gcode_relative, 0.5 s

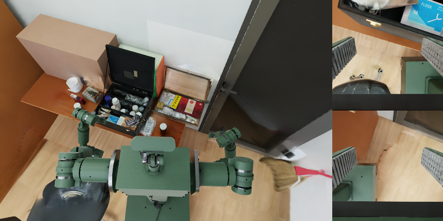R 319 -401 143, 31 2 -95, 3 -100 -1, 85. L 392 433 143, 28 -1 -96, -1 -100 1, 85. Camera -178 -44 1395, 48 0 -88, 3 -100 2

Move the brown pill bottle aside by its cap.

T1 G91 G1 X23.2 Y131.4 Z7.6 A0.1 B-0.9 C12.9 S80.8
